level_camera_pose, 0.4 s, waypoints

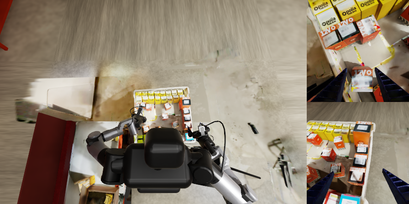R 312 1193 174, -25 57 78, 96 3 28, 103. L -127 1326 282, 18 85 49, 93 1 -36, 63. Camera 1450, -1 95 30, 100 1 0
R578798293475557578596503528103 L468832320518585549593501464063

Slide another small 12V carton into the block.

L467832316522587545590499457063
